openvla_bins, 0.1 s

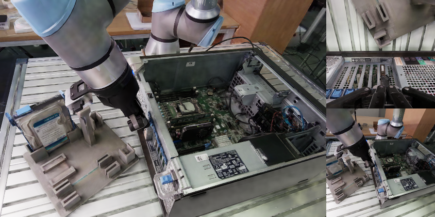R -44 34 479, 30 56 78, -31 -71 63, 0. Camera 512, 11 -69 -71

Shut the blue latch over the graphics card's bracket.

128 128 128 128 128 128 0
